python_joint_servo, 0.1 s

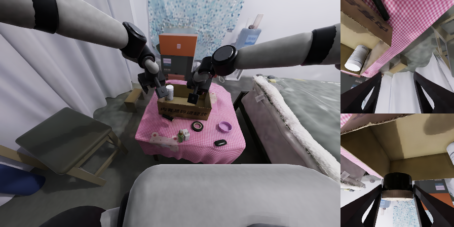R joints -93 42 -86 -109 -35 5 -70, 532 -91 166, 52 -25 -81, 42 91 -1, 54. L joints -114 41 -105 -94 -5 -12 -56, 502 153 181, 32 18 -93, -53 85 -2, 57. Torso joints 160. Base. Camera 65 59 461, 70 1 -72, 0 -100 -1
right.servo_j([-1.624, 0.733, -1.501, -1.897, -0.612, 0.080, -1.226])
right.gripper.move(0.054)
left.servo_j([-1.989, 0.719, -1.828, -1.638, -0.090, -0.205, -0.984])
left.gripper.move(0.057)
torso.move(0.160)
base.move(0.000, 0.000, 0.000)

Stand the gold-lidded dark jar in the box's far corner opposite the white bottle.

right.servo_j([-1.584, 0.695, -1.470, -1.824, -0.612, 0.105, -1.264])
right.gripper.move(0.014)
left.gripper.move(0.058)
